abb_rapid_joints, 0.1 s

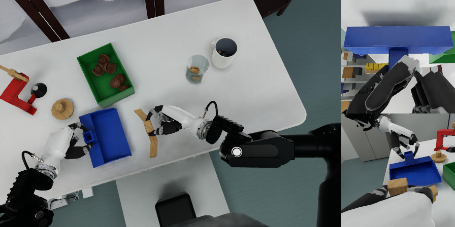R joints 45 -30 15 110 -56 -25 -28, 348 9 142, -11 94 -33, 98 4 -21, 37, tips -18 136 187, -13 184 188, -25 143 149, -46 147 143, -68 151 138. L joints -73 58 22 -116 63 32 27, 374 194 106, 8 -75 -65, 100 10 2, 34, tips 44 115 189, 44 187 194, 49 130 148, 69 135 140, 89 138 129. Camera 191 -17 810, 26 -7 -96, -26 -96 0
T_ROB_R: MoveAbsJ [44.8,-30.2,14.8,110.5,-55.9,-25.2,-28.1], vmax, fine, tool0;
T_ROB_R: g_MoveTo 36.7;
T_ROB_R: Set_thumb [-18.1,135.9,186.6];
T_ROB_R: Set_index [-13.2,184.3,188.5];
T_ROB_R: Set_middle [-24.9,142.5,149.0];
T_ROB_R: Set_ring [-46.3,147.4,143.3];
T_ROB_R: Set_little [-67.7,150.8,138.2];
T_ROB_L: MoveAbsJ [-72.9,58.2,22.1,-116.0,62.6,32.4,27.1], vmax, fine, tool0;
T_ROB_L: g_MoveTo 33.7;
T_ROB_L: Set_thumb [44.2,115.2,189.3];
T_ROB_L: Set_index [44.1,186.7,193.5];
T_ROB_L: Set_middle [49.3,130.4,148.4];
T_ROB_L: Set_ring [69.3,134.6,140.2];
T_ROB_L: Set_little [89.3,137.9,129.4];

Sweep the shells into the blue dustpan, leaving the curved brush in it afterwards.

T_ROB_R: g_MoveTo 13.1;
T_ROB_R: Set_thumb [-18.1,135.4,186.8];
T_ROB_L: MoveAbsJ [-67.2,54.7,23.7,-112.8,64.7,37.3,24.7], vmax, fine, tool0;
T_ROB_L: g_MoveTo 12.4;
T_ROB_L: Set_thumb [44.1,114.8,189.3];
T_ROB_L: Set_index [44.3,185.8,193.7];
